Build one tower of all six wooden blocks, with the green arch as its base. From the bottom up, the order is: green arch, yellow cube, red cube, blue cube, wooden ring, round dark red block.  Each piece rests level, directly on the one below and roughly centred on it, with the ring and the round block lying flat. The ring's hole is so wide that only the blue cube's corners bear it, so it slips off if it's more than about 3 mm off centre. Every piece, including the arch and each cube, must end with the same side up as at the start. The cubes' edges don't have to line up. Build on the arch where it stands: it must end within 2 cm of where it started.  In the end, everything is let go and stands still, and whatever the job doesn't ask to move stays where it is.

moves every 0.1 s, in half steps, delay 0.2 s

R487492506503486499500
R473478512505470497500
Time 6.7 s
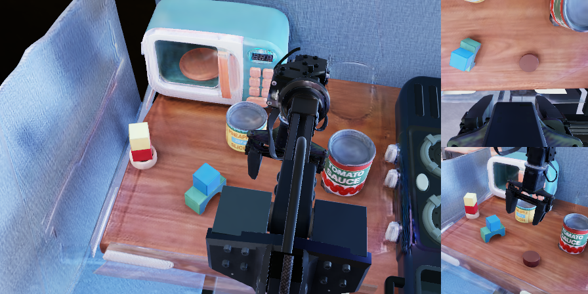C553 R516649352489598482405495529056

R444494530513434498500
R417512549521400499500
R407528545522388497500
R409536542522388497500
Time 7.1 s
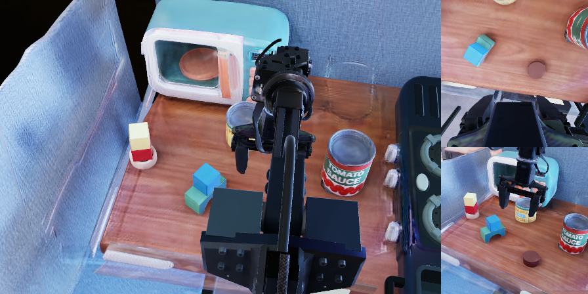C553 R510647355493599486400493499056

R427546523514412496500
R447556508508432496500
R471546499503460499500
R487530496501484498500
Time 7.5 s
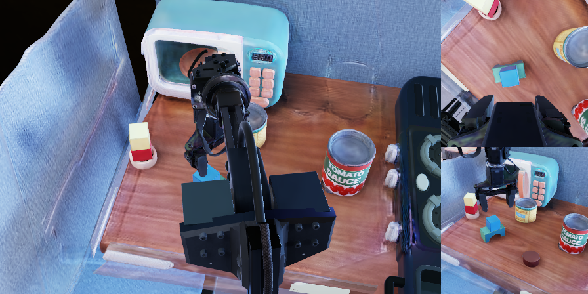C553 R495655362499600499424499435056

R497514497501492498500
R497504497
R496500494
R497500495
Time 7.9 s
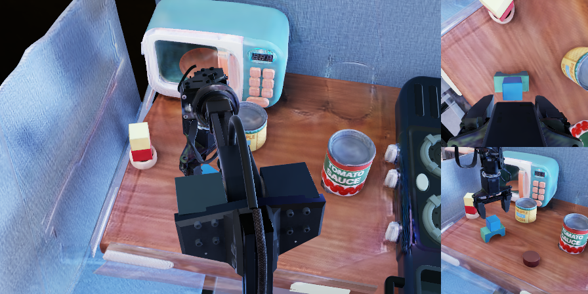C553 R493660362500600500431500428056

R497500497
R497500497
R497498497
R497498501
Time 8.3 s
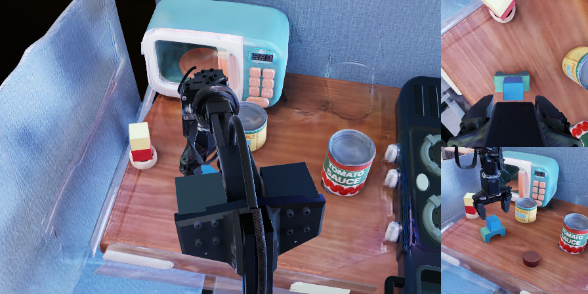C553 R493661362500600500431500427056

R498498499
hold
hold
hold
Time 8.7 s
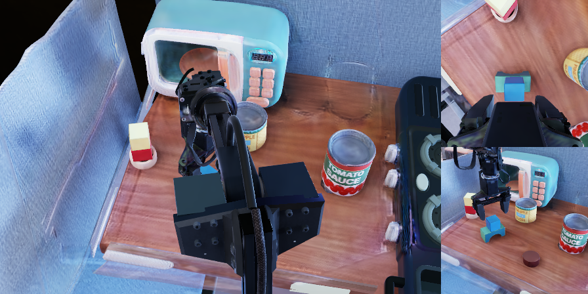C553 R493661361500600500432500426056

hold
R497520501
R496540501
R498544499
R499542496
R501528498
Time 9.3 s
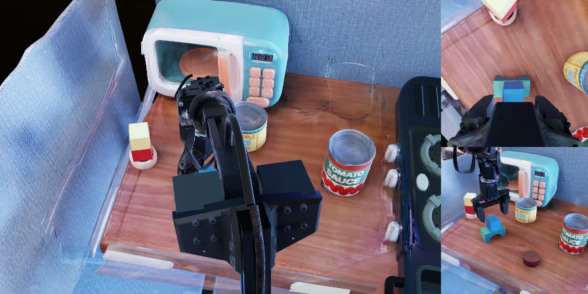C553 R492664362500600502433502426056

R501522496
R501514498
R501508498
R501504498
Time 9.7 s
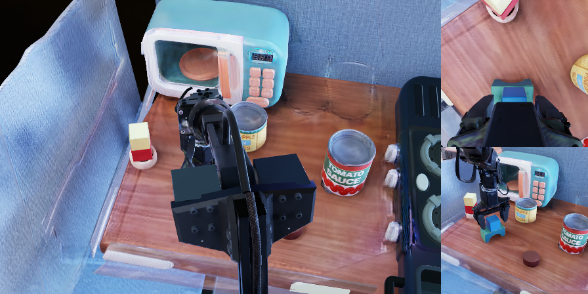C553 R492669362500600501433501426056

R501504498
R501504498
hold
hold
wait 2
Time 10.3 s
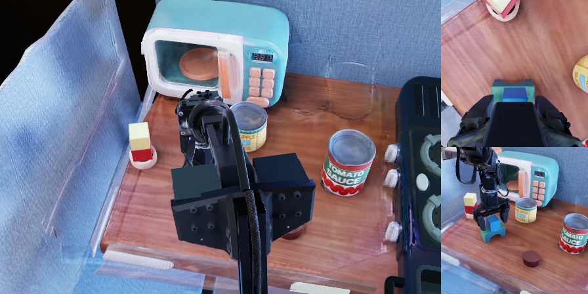C553 R492670362500600501433501426056

hold
R500500500498500499460
R500500500498500499460
R500500500500500500460
R498500499500500500472
R500498500500500500472
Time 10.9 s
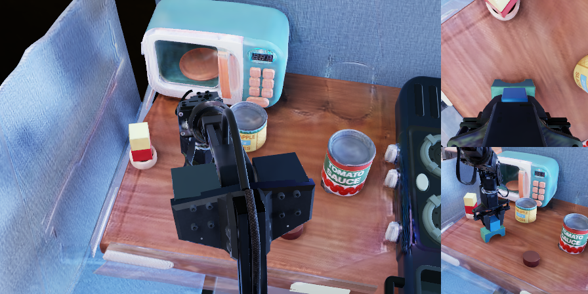C553 R492670362501600500433500426029

R500498500500500500472
R499472504502498501490
R498444508504498501490
R482438503504502499490
R467438498504504499490
R424466488502502501490
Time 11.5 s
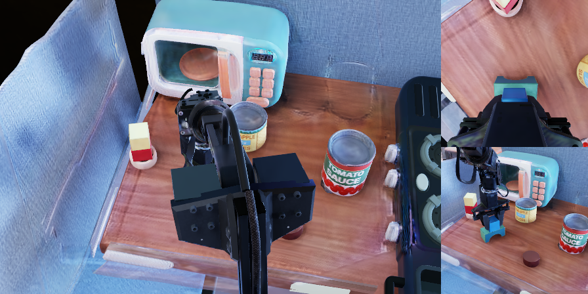C553 R492668360501600498433499426029

R390498477498500499490
R399542473
R425574478499492502490
R463582486
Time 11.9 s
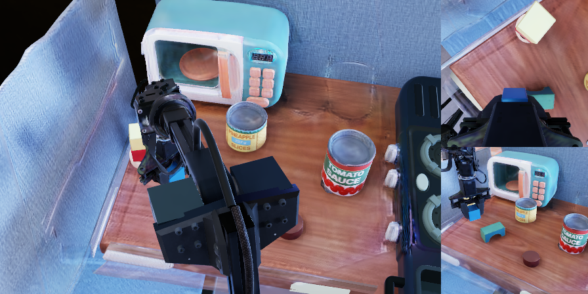C553 R477663358501600499431500428029

R490568492
R499544496
R499526497
R498512499
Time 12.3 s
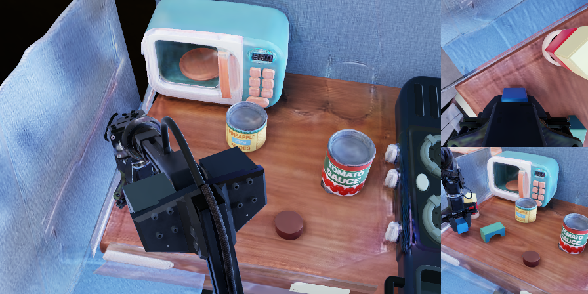C553 R470675357501600500433500426029

R498504499
hold
hold
hold
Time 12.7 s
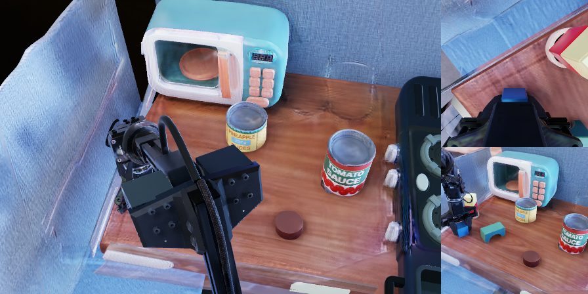C553 R470677357501600499433500426029

R500502500500502500528
R500500500502502501528
R500500500500502500522
R500500500500500500505
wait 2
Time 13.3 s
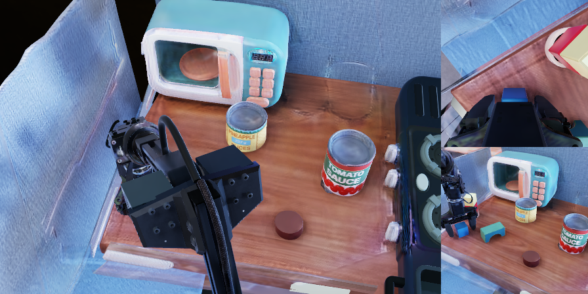C553 R470678357501600500432500426054

hold
R499472504
R498444508
R499410523502526501500
R500384538506552502500
R491402573506572502500
R484436594501586503500
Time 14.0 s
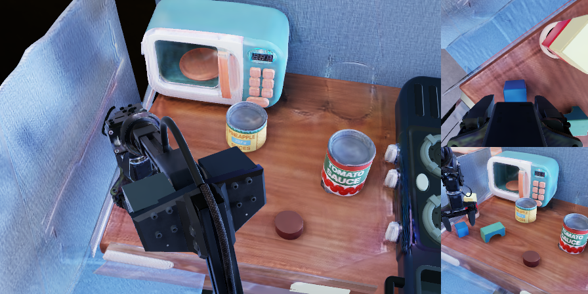C553 R469670358502600496423499436055

R489470591501568503500
R498510569496546501500
R500528538496524499500
R504536512498508499500
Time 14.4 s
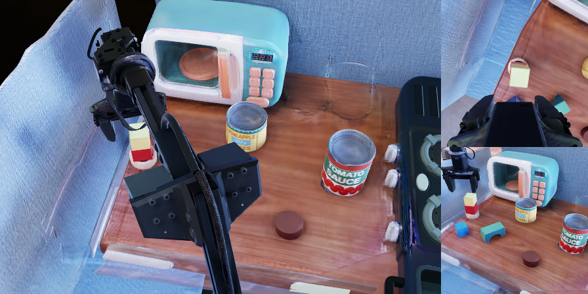C553 R466655377500600501402500481055

R506522502
R504506501
R503502503
R503502503
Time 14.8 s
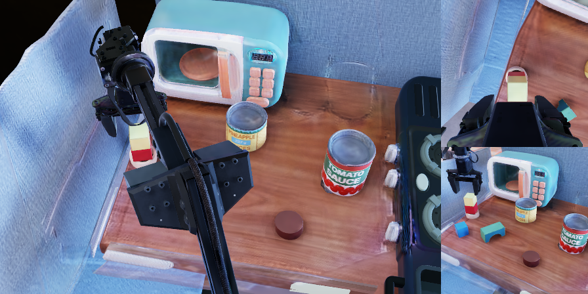C553 R465658380500600499401500488055

R505502504
R503502503
R503502503
R504502501
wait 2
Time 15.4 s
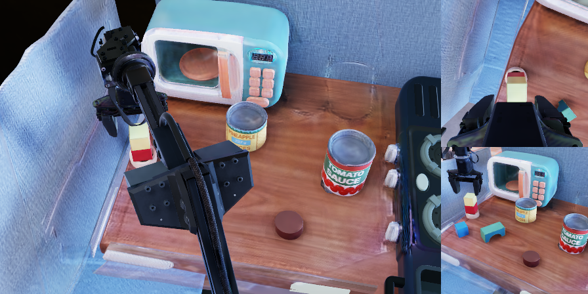C553 R466659380500600500401500488055

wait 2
R501516503
R503534505
R504538501
R505536497
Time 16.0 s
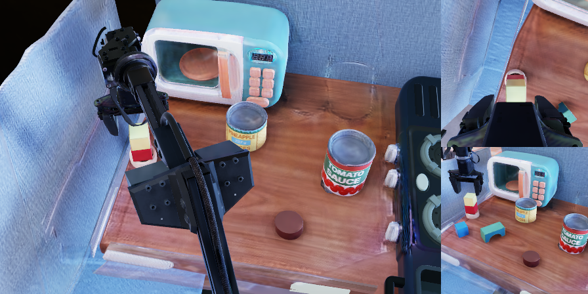C553 R466660381500600501401500489055

R503522499
R501516498
R499510496
R499504497
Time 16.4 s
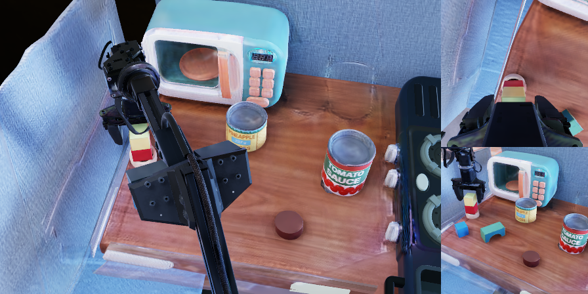C553 R466666382500600501401500489055

hold
hold
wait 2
R498500499500500500460
R500500500500502500460
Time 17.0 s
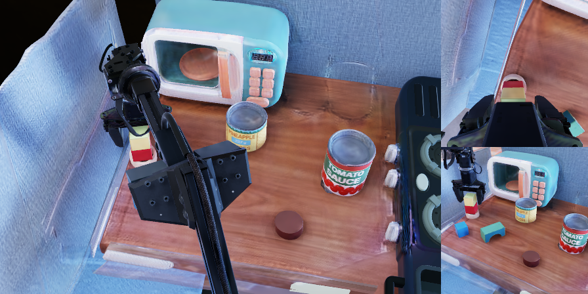C553 R467667381500600500401500489055

R501500498498500499460
R499500497500500500472
R501500498500500500473
R500500500500500500473
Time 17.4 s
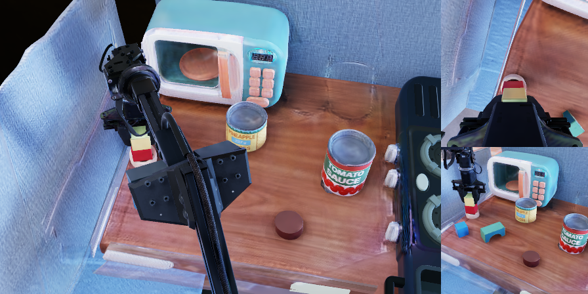C553 R467667381500600500401500489028

R499472502
R499446504502500501490
R520440492502492501490
R541440478500482500490
R569454457504452501490
R591478439506428502490
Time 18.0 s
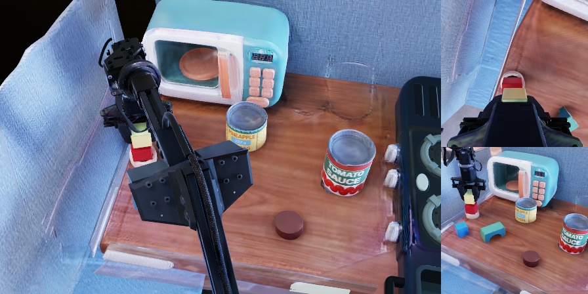C553 R468663380501600499401501485028

R589500439506432502490
R579510444506440502490
R557522462504458501490
R538528474504476501490
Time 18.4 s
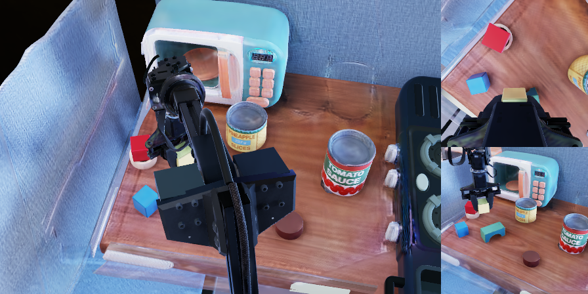C553 R484662366501600498421500439028

R519528487502488501490
R508526494
R504514501
hold
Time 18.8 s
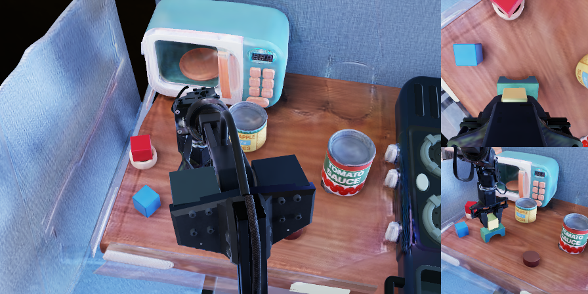C553 R491668361501600499433500426028

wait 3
R499502508
R501504515
R501510504
R503518490496500501490
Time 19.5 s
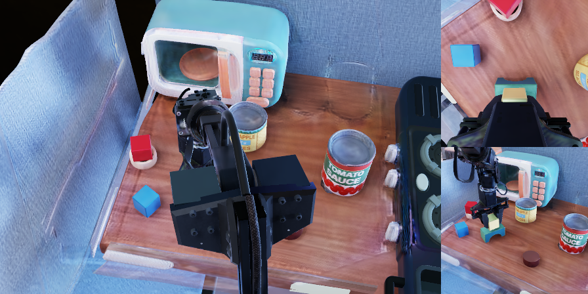C553 R491669361501600500433500426028

R500514494
R501510498
R501508498
hold
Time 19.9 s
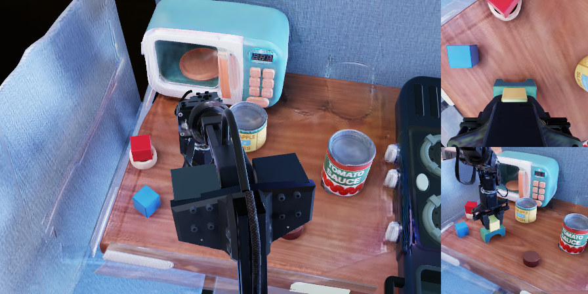C553 R492670361500600500433500426028

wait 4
R500502500498500499529
R500502500498500499529
R500502500500500500523
R499498502501500498505
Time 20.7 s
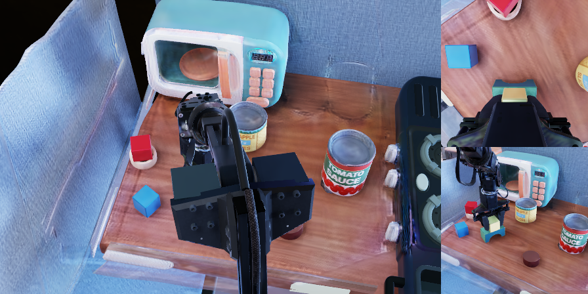C553 R492671361500600500433500426041

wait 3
R499472502502500501500
R498444508504500501500
R487420515506484502500
R475404517506468502500
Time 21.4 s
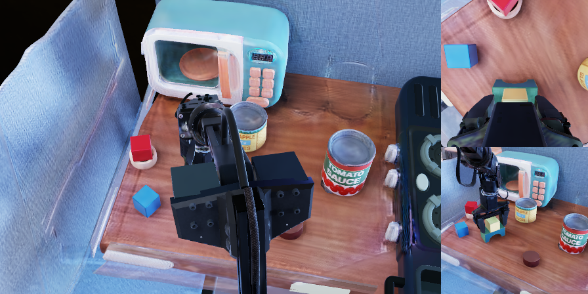C553 R492671360500600498433499426055

R446436543504438499500
R418478564501412496500
R407508566501416496500
R407540554495424496500
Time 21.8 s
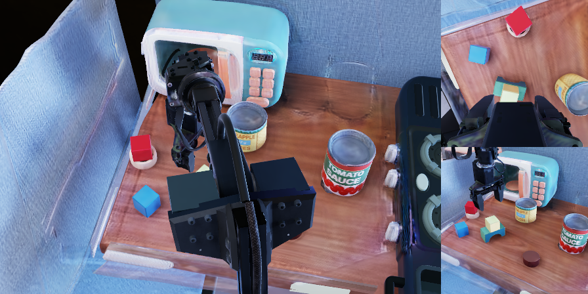C553 R487655367500600502460502408055

R428548540499446497500
R446548531503468499500
R472544510499482497500
R493538496497492497500
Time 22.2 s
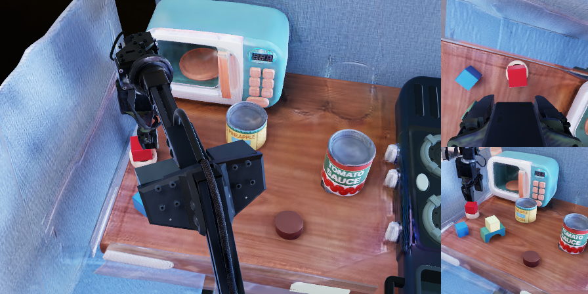C553 R472661376499600502506502400055

R500522494
R500506500
R500504500
R500504500
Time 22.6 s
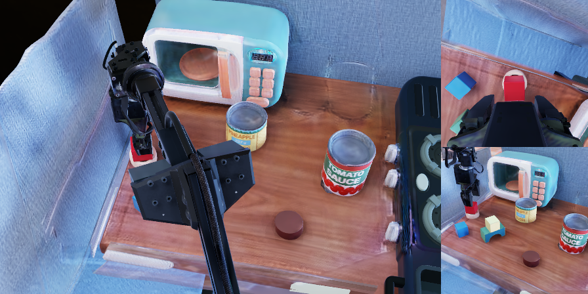C553 R470666377500600501511501401055

hold
hold
hold
hold
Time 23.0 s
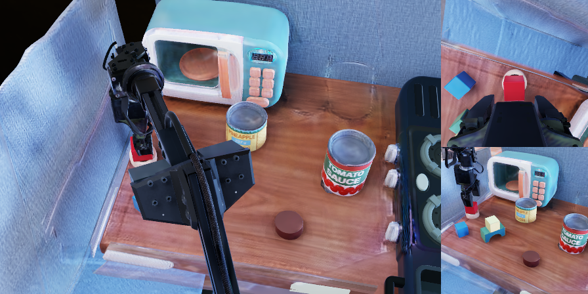C553 R470666377500600501511501401055

hold
R499516497
R497528497
R497530497
R499528497
R501518498
R501514498
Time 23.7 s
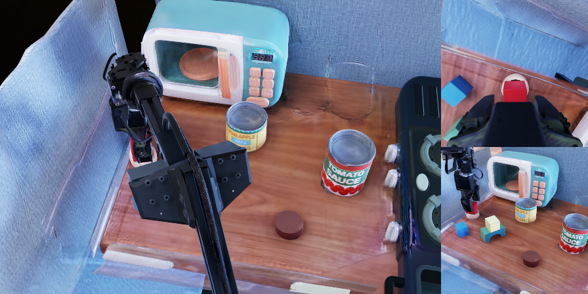C553 R469670377500600501512501401055

R500506500
hold
hold
hold
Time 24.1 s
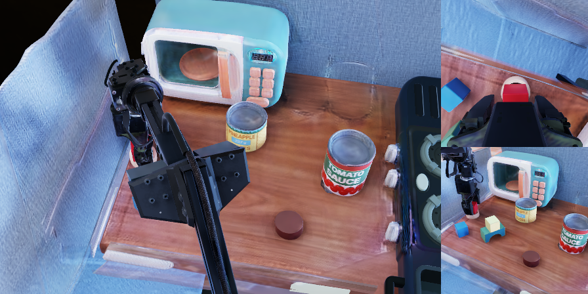C553 R469673377500600501512501401055

R500500500498500499460
R500500500498500499460
R500498500498500499460
R500500500500500500472
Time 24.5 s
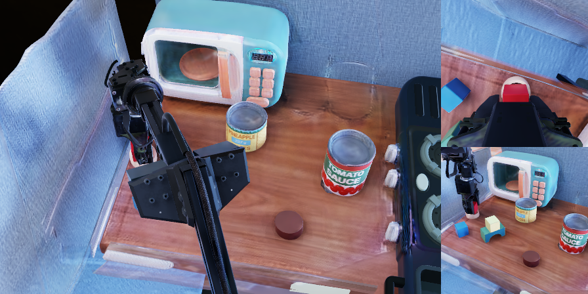C553 R470674377500600501512501401035

R500500500500500500472
R500498500498500499472
R509478499
R518460497500502500490
R532438492500514500490
R541424484502524501490
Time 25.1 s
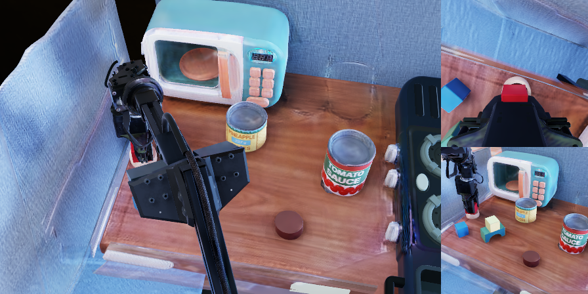C553 R470674376501600500512500401029

R567416469506556502490
R585424452508584502490
R587442446508588501490
R581454445506584500490
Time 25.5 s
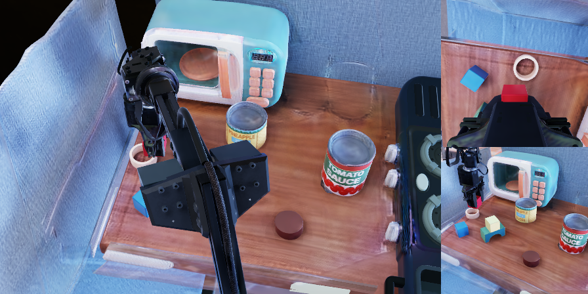C553 R477663371501600498484498401029

R560482457506560502490
R545504471506538502490
R526518485502522501490
R510522495500508500490
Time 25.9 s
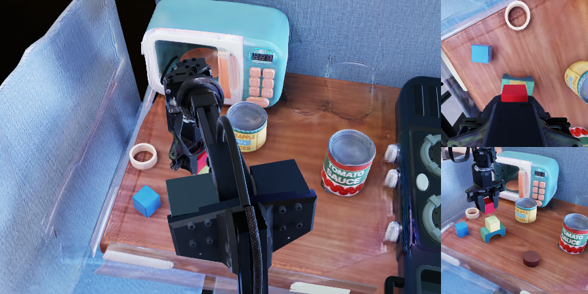C553 R490658361501600497438499421029

R503510503
R504502501
R504498501
R503498503
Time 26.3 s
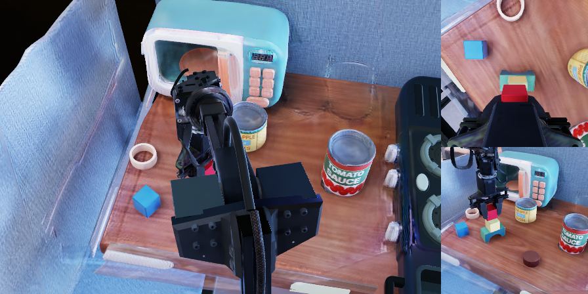C553 R492661360501600498434499425029

R503496503
R503496503
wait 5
R502508501501500503490
R502516501501498504490
R501514498
R501508498
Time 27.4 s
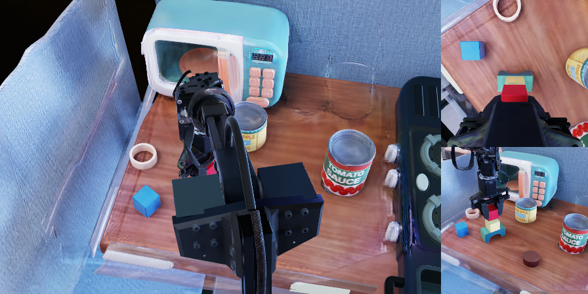C553 R492661361501600500433500426029

R498508499
R498508499
R498508499
R499506497
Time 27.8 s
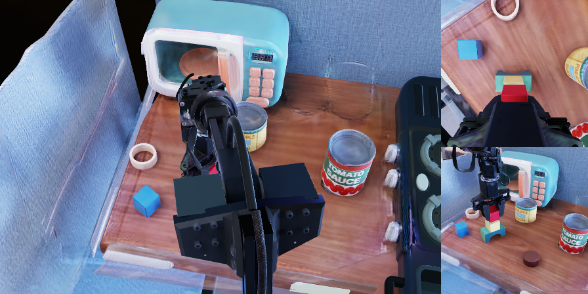C553 R493662361501600501433501426029

R499504497
R498504499
hold
hold
